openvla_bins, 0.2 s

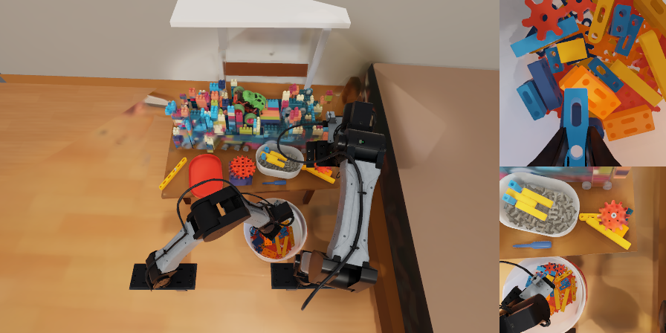R 218 -30 740, -1 3 100, 100 -2 1, 98. L 71 256 1071, 10 36 93, 76 57 -31, 13. Camera 1233, 0 -50 -86

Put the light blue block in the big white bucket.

128 128 128 128 128 128 255 128 128 128 128 128 128 99
